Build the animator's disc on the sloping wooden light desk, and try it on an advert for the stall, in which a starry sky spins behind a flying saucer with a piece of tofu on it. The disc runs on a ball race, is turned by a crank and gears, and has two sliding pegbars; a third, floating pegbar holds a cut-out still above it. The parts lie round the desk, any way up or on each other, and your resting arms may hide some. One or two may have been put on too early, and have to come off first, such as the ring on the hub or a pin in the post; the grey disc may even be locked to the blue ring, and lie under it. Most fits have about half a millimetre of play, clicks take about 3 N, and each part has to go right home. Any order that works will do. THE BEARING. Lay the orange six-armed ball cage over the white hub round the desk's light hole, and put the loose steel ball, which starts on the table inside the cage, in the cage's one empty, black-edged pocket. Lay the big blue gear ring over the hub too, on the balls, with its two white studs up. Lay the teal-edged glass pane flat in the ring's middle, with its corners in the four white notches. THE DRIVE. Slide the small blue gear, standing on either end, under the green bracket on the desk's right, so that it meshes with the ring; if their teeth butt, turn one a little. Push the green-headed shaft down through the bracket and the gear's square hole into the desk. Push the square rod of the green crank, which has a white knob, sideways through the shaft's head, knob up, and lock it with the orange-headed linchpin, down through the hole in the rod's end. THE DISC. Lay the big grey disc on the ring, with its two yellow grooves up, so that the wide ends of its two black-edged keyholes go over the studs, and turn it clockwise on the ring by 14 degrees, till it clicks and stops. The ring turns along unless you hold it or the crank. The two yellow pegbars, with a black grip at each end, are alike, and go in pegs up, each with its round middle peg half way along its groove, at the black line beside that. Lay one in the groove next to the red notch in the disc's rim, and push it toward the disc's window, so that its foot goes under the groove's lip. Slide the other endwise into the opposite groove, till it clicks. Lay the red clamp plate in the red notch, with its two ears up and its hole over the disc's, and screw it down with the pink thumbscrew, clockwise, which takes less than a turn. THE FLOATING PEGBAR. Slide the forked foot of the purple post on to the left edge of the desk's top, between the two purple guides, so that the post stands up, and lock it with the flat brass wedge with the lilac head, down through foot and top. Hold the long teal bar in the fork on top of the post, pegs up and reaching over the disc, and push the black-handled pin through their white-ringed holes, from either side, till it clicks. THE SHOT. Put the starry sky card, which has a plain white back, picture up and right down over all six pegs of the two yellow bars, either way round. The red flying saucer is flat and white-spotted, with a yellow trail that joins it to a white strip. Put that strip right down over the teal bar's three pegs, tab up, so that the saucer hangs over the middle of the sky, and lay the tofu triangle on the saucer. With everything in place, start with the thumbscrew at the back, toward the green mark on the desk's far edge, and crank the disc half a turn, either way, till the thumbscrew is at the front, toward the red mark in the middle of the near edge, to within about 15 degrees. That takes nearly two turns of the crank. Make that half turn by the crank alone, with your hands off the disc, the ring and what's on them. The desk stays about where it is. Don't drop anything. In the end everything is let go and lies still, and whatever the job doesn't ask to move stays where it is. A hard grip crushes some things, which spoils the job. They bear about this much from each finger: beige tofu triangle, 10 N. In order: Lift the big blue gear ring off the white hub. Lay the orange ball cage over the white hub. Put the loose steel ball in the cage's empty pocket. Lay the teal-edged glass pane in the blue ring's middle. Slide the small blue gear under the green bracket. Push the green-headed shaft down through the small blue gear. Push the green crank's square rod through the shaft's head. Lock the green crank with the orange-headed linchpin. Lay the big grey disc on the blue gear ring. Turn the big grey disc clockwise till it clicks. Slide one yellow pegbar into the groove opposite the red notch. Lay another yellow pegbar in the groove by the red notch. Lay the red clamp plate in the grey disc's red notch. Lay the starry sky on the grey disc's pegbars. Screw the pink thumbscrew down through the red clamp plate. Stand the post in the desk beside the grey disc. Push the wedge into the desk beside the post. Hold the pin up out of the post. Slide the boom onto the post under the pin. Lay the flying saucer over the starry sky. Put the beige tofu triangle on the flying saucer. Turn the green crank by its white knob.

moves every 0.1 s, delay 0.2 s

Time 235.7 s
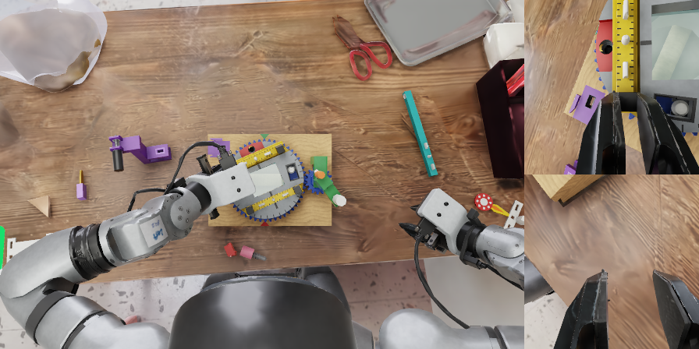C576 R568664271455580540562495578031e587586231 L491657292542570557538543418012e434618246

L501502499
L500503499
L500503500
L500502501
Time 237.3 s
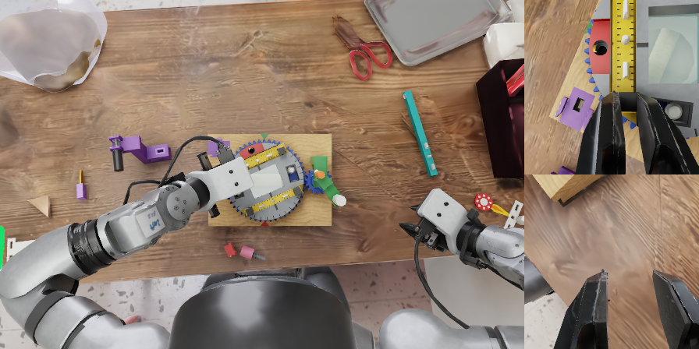C576 R568664271455580540562495578031e587586231 L492659292547573549539532414012e434617246

L498501501495499499490
L498500501495499499490
L497500501495499499490
L497501501497499499490
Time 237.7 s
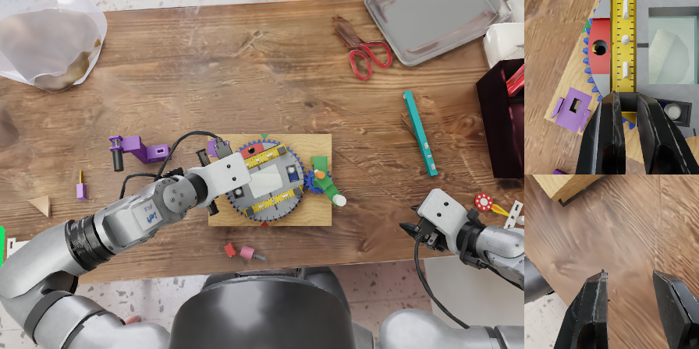C576 R568664271455580540562495578031e587586231 L492659292549575544539526412012e434617247

L497501501
L498500501
L498500501
L497501501
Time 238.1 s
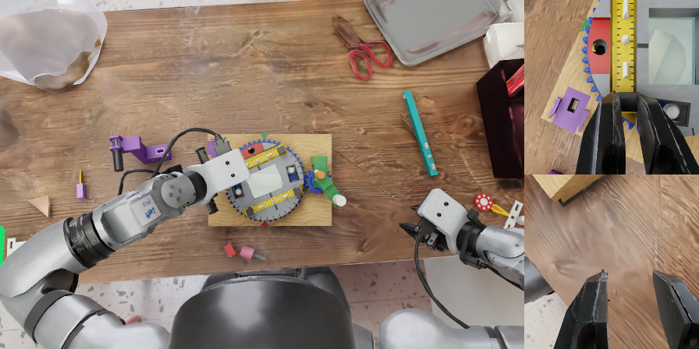C576 R568664271455580540562495578031e587586231 L492659292550575543539524411012e434616247

L498500501
L498500501
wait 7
L499501498
L498502497
L498503495501499500490
L499502496
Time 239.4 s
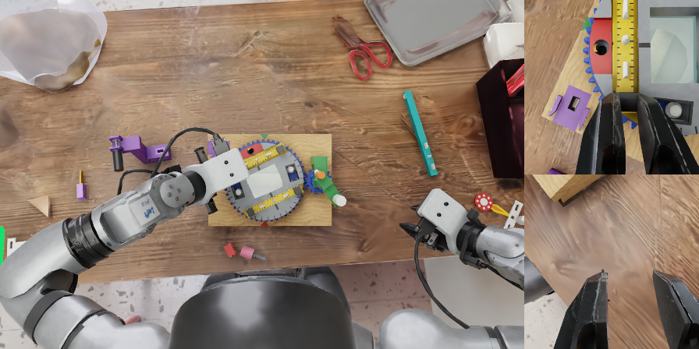C576 R568664271455580540562495578031e587586231 L491659292550575543541524412012e433616247

L499502497
L500501497
L500501497
L500502497
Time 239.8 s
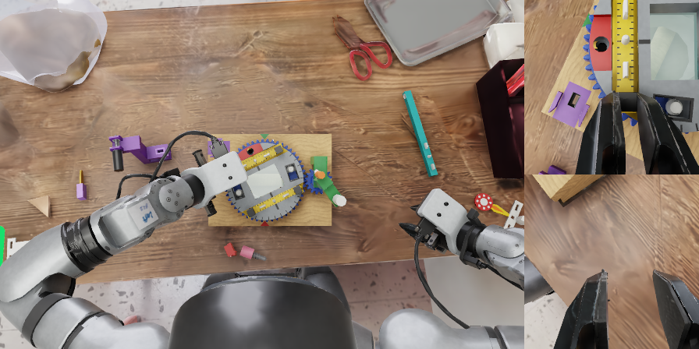C576 R568664271455580540562495578031e587586231 L491659291549575545542525413012e433616246

L501502498
L501501498
L501501498
L501501498
L501501498
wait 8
L500501500499500501490
L501501499
hold
hold
hold
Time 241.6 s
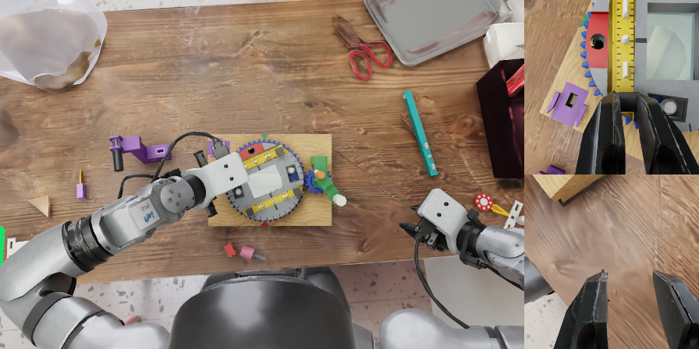C576 R568664271455580540562495578031e587586231 L491659291549575544541525412012e433616246

hold
L501500499
hold
hold
hold
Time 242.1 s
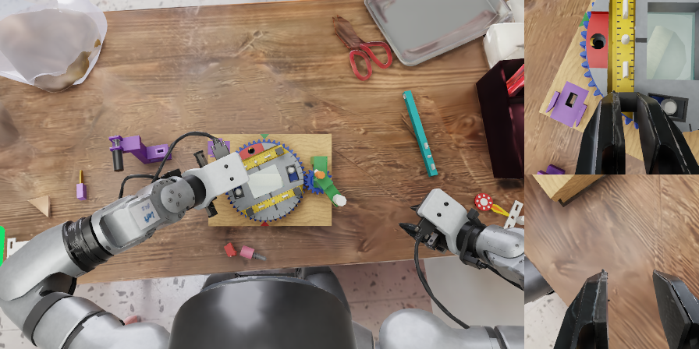C576 R568664271455580540562495578031e587586231 L491659291549575544541525412012e433616246

hold
hold
L501500499499502500490
L501499500499503501490
L500500499
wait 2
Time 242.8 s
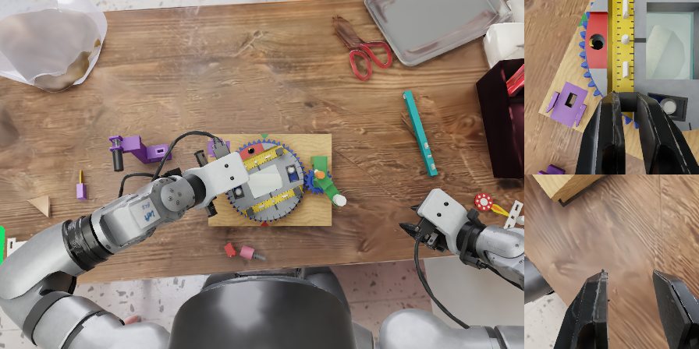C576 R568664271455580540562495578031e587586231 L491659291549576543540524411012e433616246

hold
L501500499
hold
hold
hold
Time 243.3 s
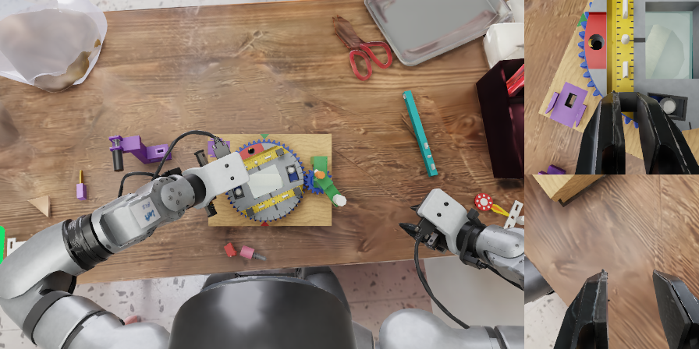C576 R568664271455580540562495578031e587586231 L491659291549576542539524411012e433616247

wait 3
L501500499500500500514
L501501499500500500513
L501499501501500499509
L501496506503499499500
L500496505
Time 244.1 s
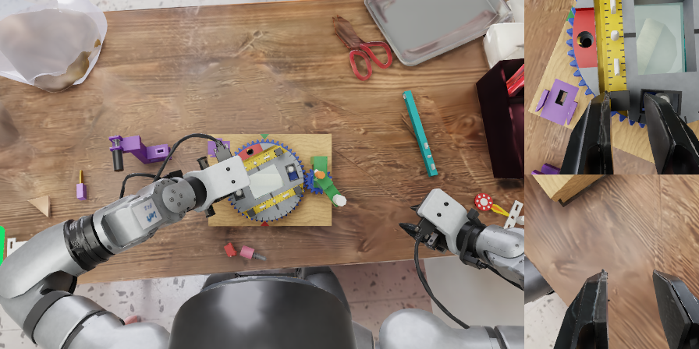C576 R568664271455580540562495578031e587586231 L491661289548578540538522410023e433616247

L500497504
L499497504
L499498503
L499498502
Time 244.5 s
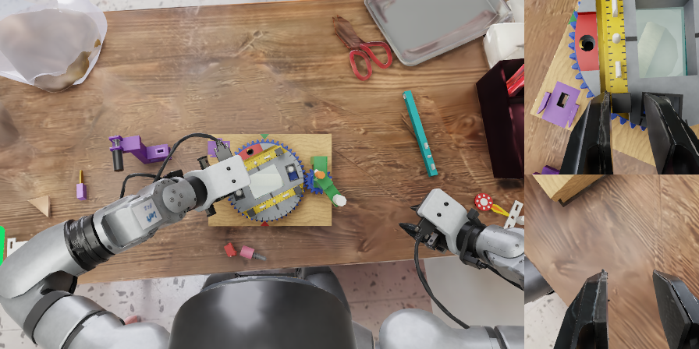C576 R568664271455580540562495578031e587586231 L491660289549577541538523411023e433616247

L499498502
L500498501
hold
hold
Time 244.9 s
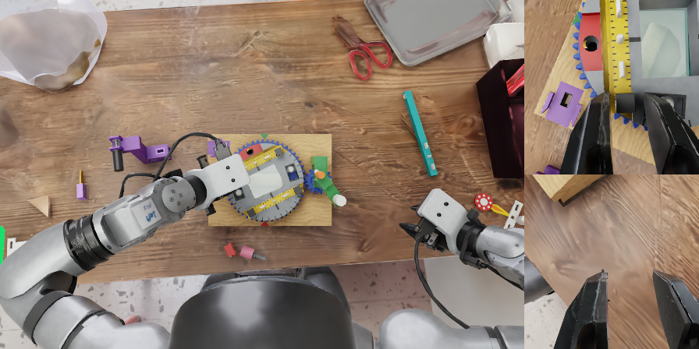C576 R568664271455580540562495578031e587585231 L491660290549577542539524411023e433616247

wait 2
R497489499 L497489496
R495477498500499501500 L495477491
R481478494499496503500 L490476490498498496500
R467487489497493504500 L488481490496496491500
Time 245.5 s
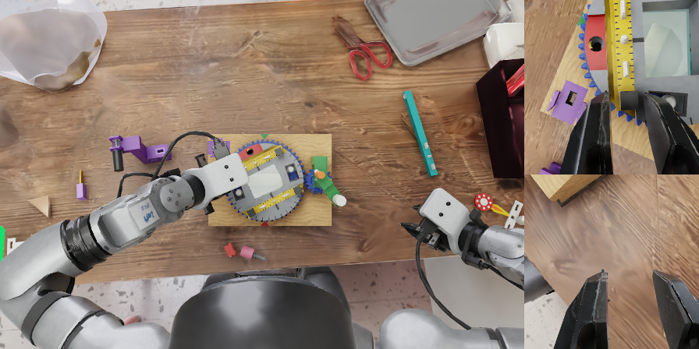C576 R568661271456580542563494578031e586584229 L490656290548577543539525411023e432614245

R459492486496491504500 L487483493495495488500
R471494491497493502500 L495487495497498490500
R471495492497492501500 L495491499497497490500
R467496492497490500500 L491497500496494489500
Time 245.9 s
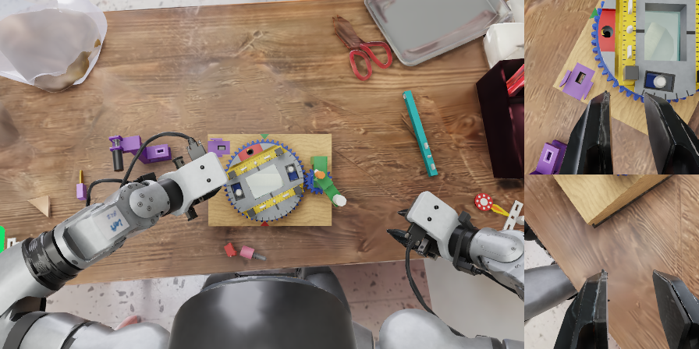C576 R557657267449579534557501582031e585581225 L485650287552574543546518413023e428608238

R460495489497488501500 L485498502496492488500
R472497492498491500500 L491496502498495491500
R471497493498490499509 L491496503499494491500
R466497493497488498509 L488499503497492490500
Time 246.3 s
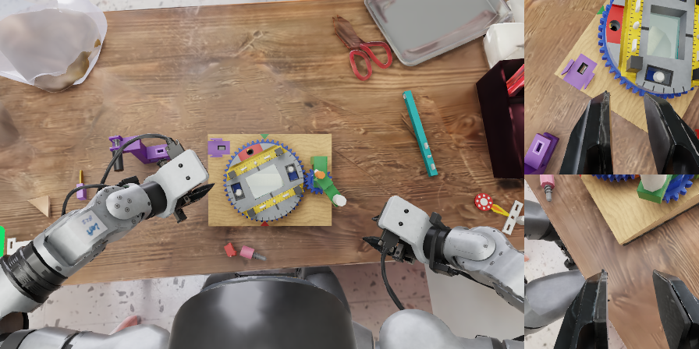C576 R546655264445579525547504588031e585582227 L480650287557570544553509416023e426605232

R459496491496486498505 L483501503496489489500
R460498490497485495500 L481500505497488489500
R460499490497484494500 L479501505497486489500
R468499491498487494500 L482501506497488491500
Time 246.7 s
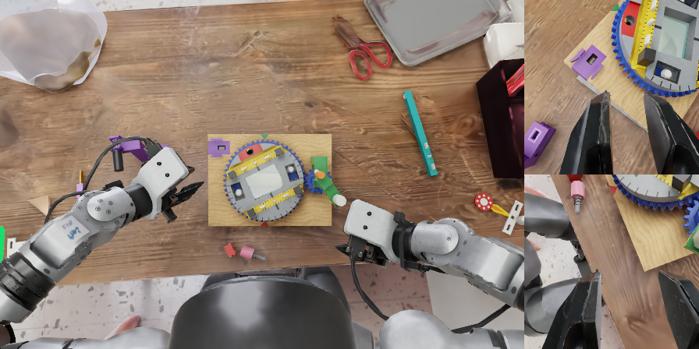C576 R533654262444581514532505595039e585585235 L475650287559565548563500422023e426601229

R470500492499487493500 L480503505497487492500
R467501494500485491500e477522555 L477505504497487493500
R474501495499488493500e478519543 L480505503497489495500
R476500500502489492500 L481504503498491496500
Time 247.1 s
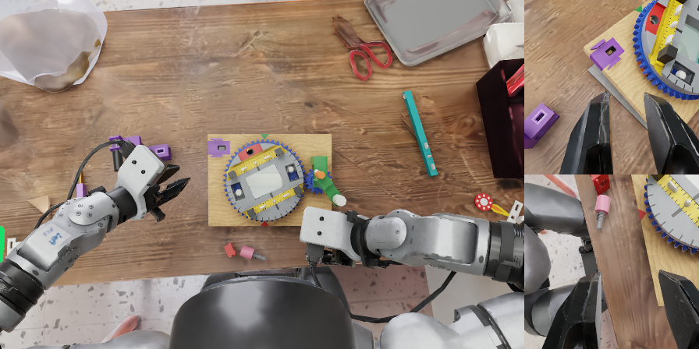C576 R519654258448586501512506599039e580590251 L468651288557561555573492433023e426598226

R470499502504486491500 L478505502497491497500
R463502499504481490500 L474506502497491498500
R467505500504483488500 L475505502498493498500
R469508503505484488500 L483504500499496499500
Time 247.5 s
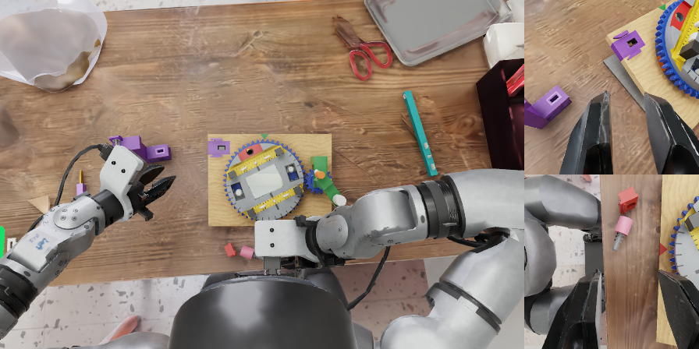C576 R508654256457590494491503600039e565595268 L462652289554560559579488440023e426596225

R468509504506484488500 L490503499
R472511505506486489500 L495503499
R475512507507488491500 L495503499
R484508509506494495500e474507499 L495503498
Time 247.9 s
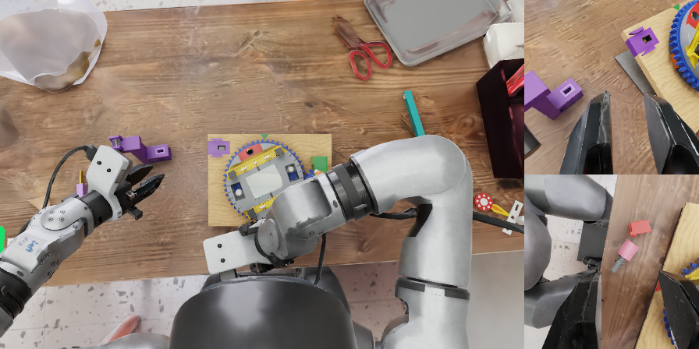C576 R496658255473596491470501595039e544595275 L459652290553559561580487442023e426596225

R488508508505495498500e483510499 L497503498
R489508506504496499500 L498502499
R487508505504495499500 L499501500
R491506505503497499500
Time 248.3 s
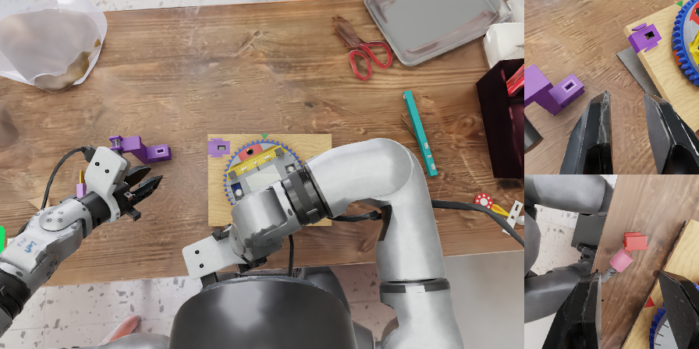C576 R492662256479597493462499593039e534597275 L458653289552560560581487443023e426596225

R494506505503498500500
R495505503
R495505501
R495504501
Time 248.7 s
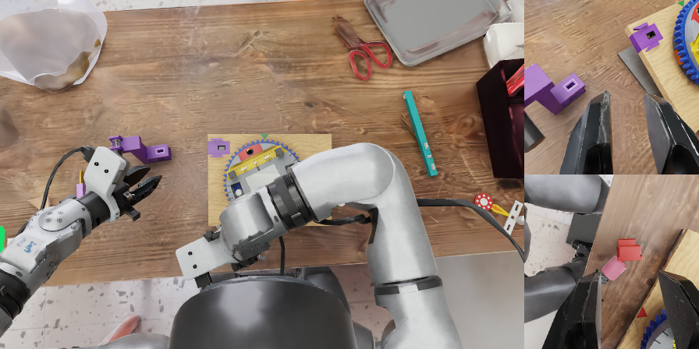C576 R491665257481598494461498592039e531599274 L458653289552560560581487443023e426596225

R494503502
R494503502
R494503502
R495502501
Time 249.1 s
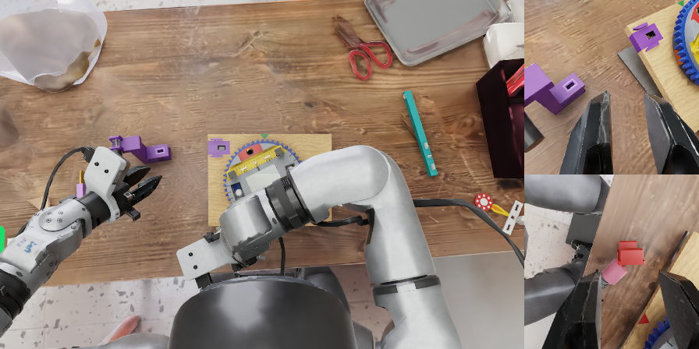C576 R490667257481598495461497592039e531601274 L458653289552560560581487443023e426596225

R496500501
R496498501
R496497501
R496497501
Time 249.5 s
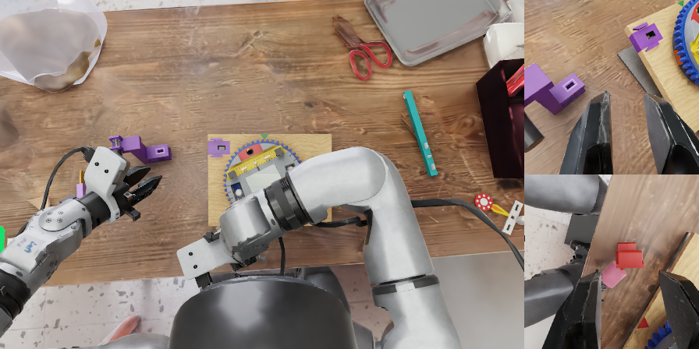C576 R490669257481598495461497592039e530601274 L458653289552560560581487443023e426596225

R495497501
R496498501
R496498501
R498498501
R498499500
hold
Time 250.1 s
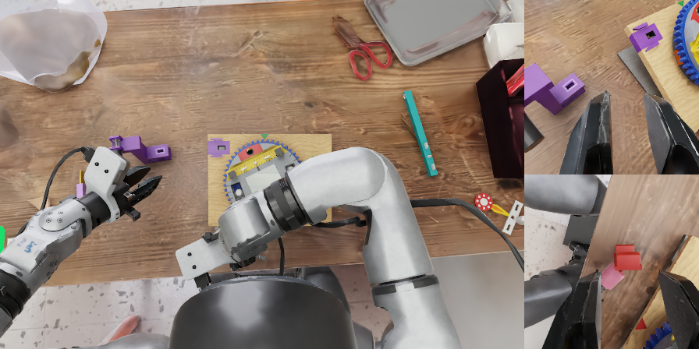C576 R490668258480598495460496592039e530601274 L458653289552560560581487443023e426596225

hold
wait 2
R499505500
R499510500
R499513501
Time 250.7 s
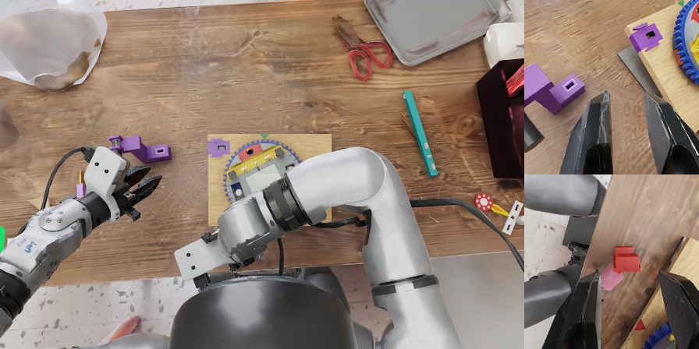C576 R489668257480598495460496591039e530602274 L458653289552560560581487443023e426596225

R501512501
R501509500
R501508500
R501508500
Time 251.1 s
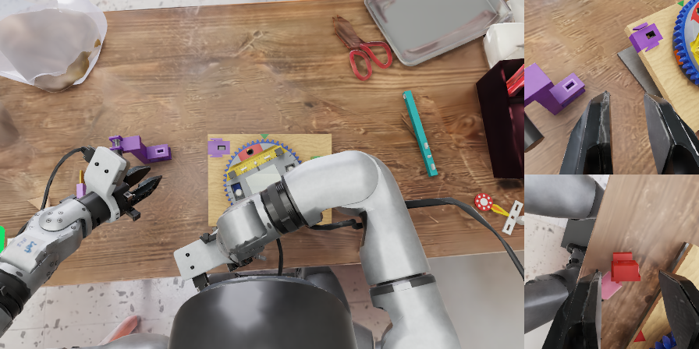C576 R488672258479598496460496592039e529604273 L458653289552560560581487443023e426596225

R501509499
R502509499
R502507499
R502505500
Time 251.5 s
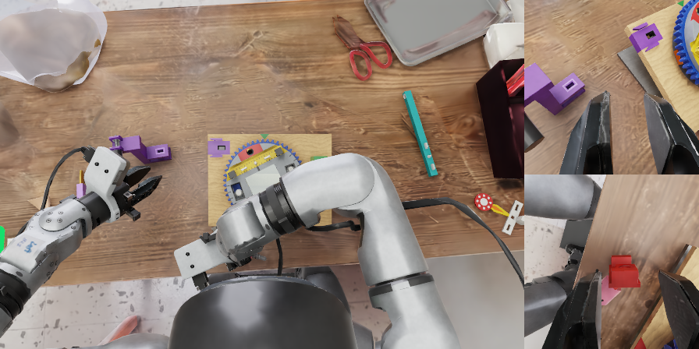C576 R488674258479598496460496592039e529605273 L458653289552560560581486443023e426596225

R502503500
R502502500
R502502499
R502502499
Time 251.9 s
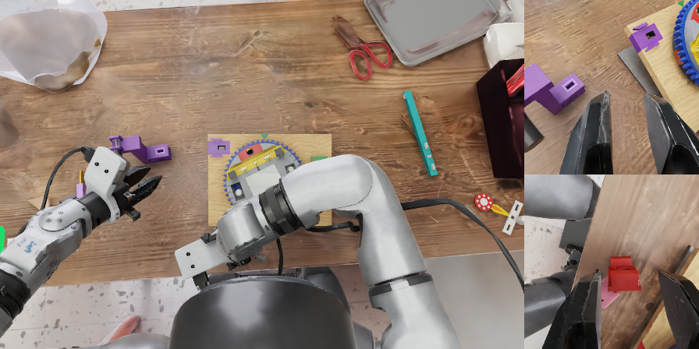C576 R488674258479598496460495592039e529606273 L458653289552560560581486443023e426596225

R502502499
hold
hold
hold
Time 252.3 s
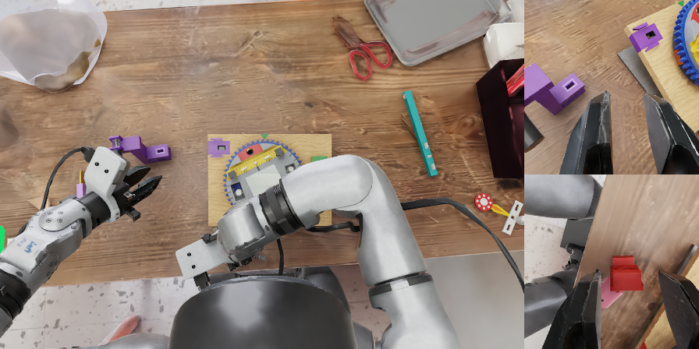C576 R488675258480598495460496592039e529606273 L458653289552560560581487443023e426596225

hold
R500500500500499500460
R500500500500499500460
R500500500500500500476
R500500500500500500482
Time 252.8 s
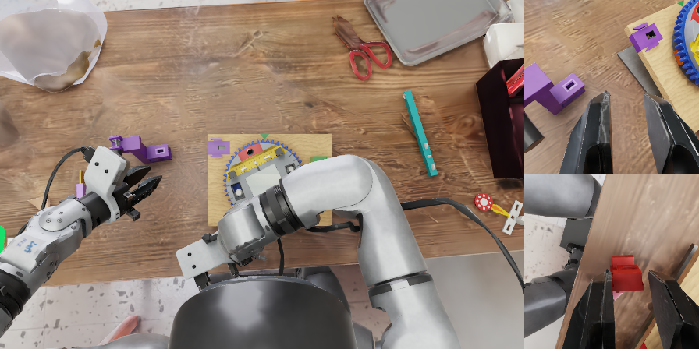C576 R488675258480598496460496592019e529606273 L458653289552560560581486443023e426596225

R500500500500500500482
R500500499500500500482
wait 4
R500486500 L507493500503504503500
R501472501 L514487500506507506500
R501461507500499505490 L515486500509510508500
R502460511501498509490 L512488501510511508500
